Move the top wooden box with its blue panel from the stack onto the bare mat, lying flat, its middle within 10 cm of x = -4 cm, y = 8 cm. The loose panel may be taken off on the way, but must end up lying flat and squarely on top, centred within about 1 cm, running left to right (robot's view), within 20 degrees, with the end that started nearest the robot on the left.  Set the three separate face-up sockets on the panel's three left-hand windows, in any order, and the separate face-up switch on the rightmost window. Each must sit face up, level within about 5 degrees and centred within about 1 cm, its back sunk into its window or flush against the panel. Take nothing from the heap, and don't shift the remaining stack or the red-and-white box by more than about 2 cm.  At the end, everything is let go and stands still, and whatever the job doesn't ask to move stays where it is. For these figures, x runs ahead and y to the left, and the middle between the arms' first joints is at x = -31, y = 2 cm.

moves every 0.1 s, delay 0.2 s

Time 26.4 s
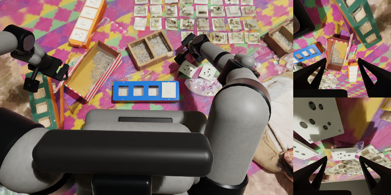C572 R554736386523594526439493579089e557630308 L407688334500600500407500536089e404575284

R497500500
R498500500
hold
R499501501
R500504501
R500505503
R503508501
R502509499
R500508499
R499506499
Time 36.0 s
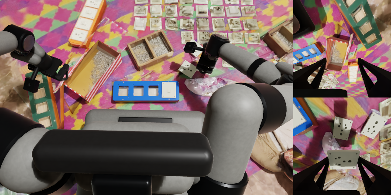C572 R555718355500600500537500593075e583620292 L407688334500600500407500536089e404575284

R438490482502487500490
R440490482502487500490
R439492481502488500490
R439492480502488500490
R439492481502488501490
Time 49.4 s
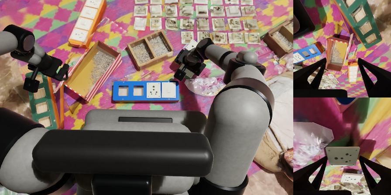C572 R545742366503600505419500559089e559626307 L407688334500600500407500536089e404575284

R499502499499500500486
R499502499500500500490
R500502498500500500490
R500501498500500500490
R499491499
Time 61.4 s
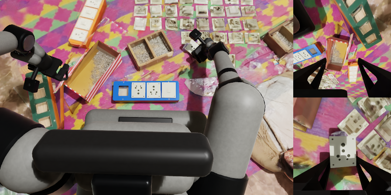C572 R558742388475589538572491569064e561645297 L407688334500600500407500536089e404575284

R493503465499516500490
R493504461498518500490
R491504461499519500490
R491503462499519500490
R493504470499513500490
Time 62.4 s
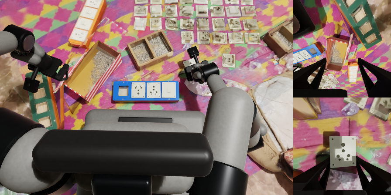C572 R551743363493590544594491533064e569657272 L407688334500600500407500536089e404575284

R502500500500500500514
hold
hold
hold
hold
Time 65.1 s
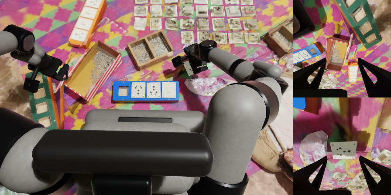C572 R550734367506600502468500595089e571628299 L407688334500600500407500536089e404575284

R497509501
R495513500500498500500
R494514500500498501500
R496512502
R498510502
R498507501
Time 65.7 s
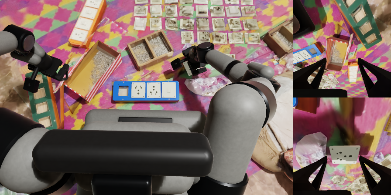C572 R550740367507600502465501594089e568631300 L407688334500600500407500536089e404575284

R498505501
R498503501
R499502502
R498501502500499501475
R499501501500499500475
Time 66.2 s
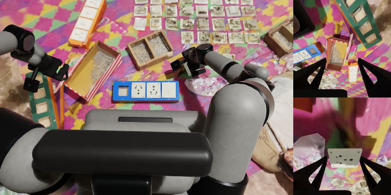C572 R550742367507600502465501594089e567633300 L407688334500600500407500536089e404575284

R499500501501500500486
R499500501501500500490
R500500501500500500490
R499500500500500500490
R498491500
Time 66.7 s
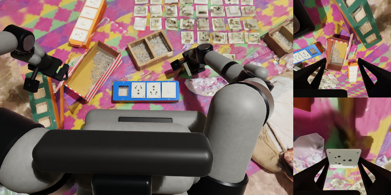C572 R550742367507600502465501594074e567631300 L407688334500600500407500536089e404575284

R499482500
R499464501
R507450504
R500446501501502499490
R489450496501503499490
R465469483500505500490
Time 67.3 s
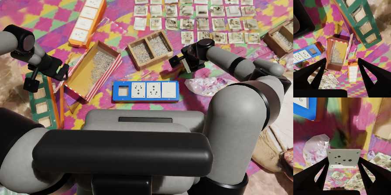C572 R547726367507600503465500594074e573625299 L407688334500600500407500536089e404575284

R449484477499507500490
R437495471498506501490
R432496472499506502490
R433495473499507501490
R434497471499507501490
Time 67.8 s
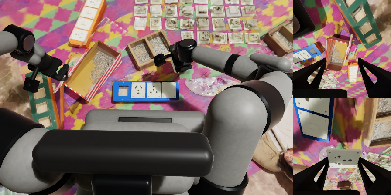C572 R525717357508600503477499597074e571622301 L407688334500600500407500536089e404575284

R432496472499506502490
R432496472499506502490
R433495473500506501490
R433496472500506501490
R436497473499507500490
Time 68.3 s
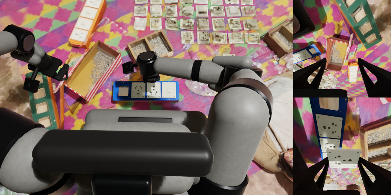C572 R493715344507600502490499599074e554631305 L407688334500600500407500536089e404575284

R438497474499507500490
R452505481499504501490
R466513487500502501490
R487522496
R497525499
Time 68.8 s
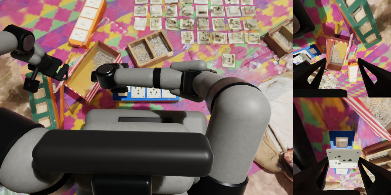C572 R467717334507600500499500600074e533638306 L407688334500600500407500536089e404575284

R499520500
R500514501
R496505501
R498501502
R499500502
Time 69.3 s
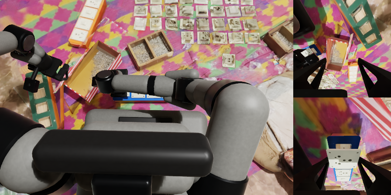C572 R467726333508600500499500600074e529643303 L407688334500600500407500536089e404575284

R500500502
R500500502
R500500502
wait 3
R500504500
R500508500
R501510499
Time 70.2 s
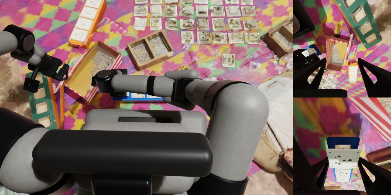C572 R467726334508600500499500600074e528644302 L407688334500600500407500536089e404575284

R501509498
R500506499
R499504499
R499503500
R499503500
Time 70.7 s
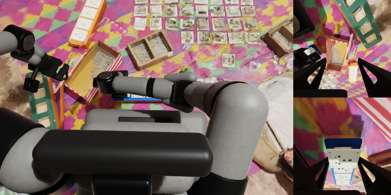C572 R467730334508600500500500600074e528645301 L407688334500600500407500536089e404575284

R500503499
R500504499
R500504500
R500504500
R500502499
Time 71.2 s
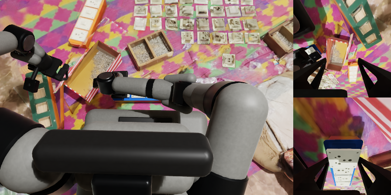C572 R467732334508600500500500600074e527646301 L407688334500600500407500536089e404575284

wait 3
R500501500
hold
R501502500500500500516
R501501501500500500516
R501501501500500500513
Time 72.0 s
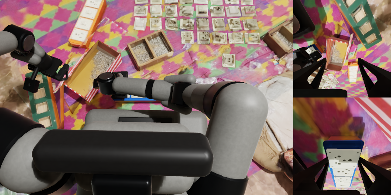C572 R467732334508600500499500600077e527646300 L407688334500600500407500536089e404575284

hold
hold
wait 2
R500491500
R500482500
R501463500
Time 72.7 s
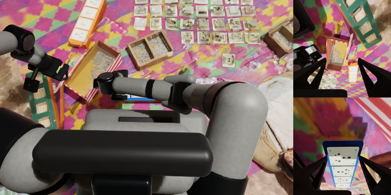C572 R467732334508600501500499600089e528645301 L407688334500600500407500536089e404575284

R504452498499500501500
R513446500499500503500
R521446501500500505500
R523461500499501504500
R520476500
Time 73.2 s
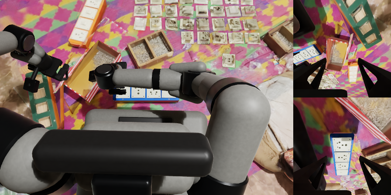C572 R469708334502600501499499600089e535637307 L407688334500600500407500536089e404575284

R511490498
R504496496
R500499496
R499499495
R499499496
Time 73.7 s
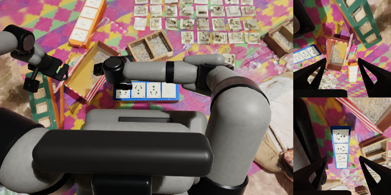C572 R474702335501600501500499600089e543632309 L407688334500600500407500536089e404575284

R500499497
R500500498
hold
hold
hold
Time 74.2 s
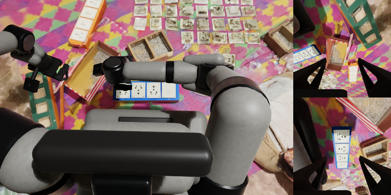C572 R474702334500600500500500600089e543632309 L407688334500600500407500536089e404575284

hold
hold
hold
hold
hold
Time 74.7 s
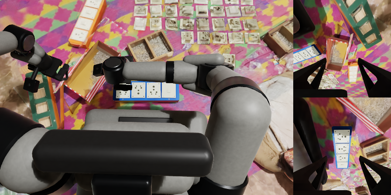C572 R474702334501600500500500600089e543632309 L407688334500600500407500536089e404575284

hold
hold
hold
hold
hold
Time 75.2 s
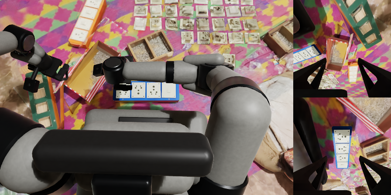C572 R474702334501600500500500600089e543632309 L407688334500600500407500536089e404575284

done
